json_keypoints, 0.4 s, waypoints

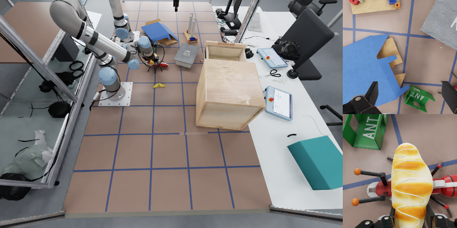R 294 -82 88, 8 40 -91, 98 -20 -1, 43. L 500 265 347, -3 -4 -100, 11 -99 3, 89. Camera 421 -1124 993, 3 49 -87, 100 -3 2
{"right": {"points": [285.1, -130.6, 197.1, 263.4, -75.6, 88.0, 325.1, -88.5, 87.4]}, "left": {"points": [503.9, 269.9, 467.1, 506.1, 211.3, 349.1, 494.6, 319.3, 345.4]}}

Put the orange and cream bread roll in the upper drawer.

{"right": {"points": [286.0, -130.3, 228.9, 284.2, -79.4, 119.7, 307.0, -84.2, 119.5]}}
